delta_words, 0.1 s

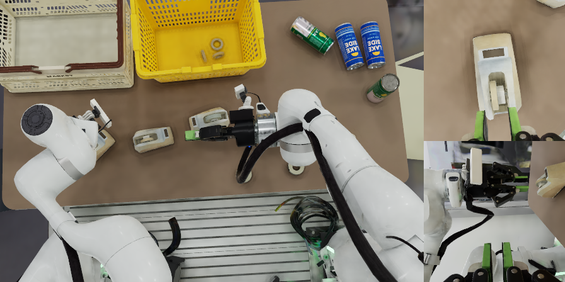R -62 1215 219, -100 8 -6, 7 100 4, 14. L -373 1320 208, 0 100 0, 70 0 -71, 24. Camera 1420, -1 99 17, 100 1 0

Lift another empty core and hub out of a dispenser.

R left 22 up 7 away 1 tipnear 3 tipleft 4 close 1 L up 1 away 1 tipaway 0 open 1
